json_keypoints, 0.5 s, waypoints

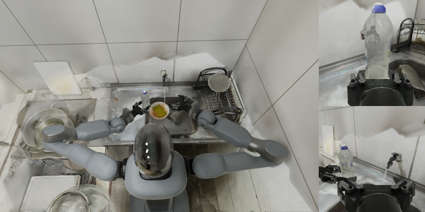R 481 -118 358, 74 58 -34, 62 -78 1, 98. L 525 66 247, 74 -60 -31, -63 -78 0, 61. Camera -193 -18 1344, 53 -1 -85, -3 -100 -1
{"right": {"points": [392.5, -187.5, 398.7, 444.6, -71.5, 357.2, 517.7, -164.0, 358.0]}, "left": {"points": [435.6, 137.2, 284.2, 499.3, 34.1, 247.2, 550.0, 97.1, 247.4]}}

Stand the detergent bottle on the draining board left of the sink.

{"right": {"points": [390.8, -209.8, 393.0, 448.7, -96.5, 351.8, 516.8, -192.9, 351.6]}, "left": {"points": [422.4, 260.1, 268.6, 510.0, 179.7, 232.6, 539.1, 237.6, 232.4]}}
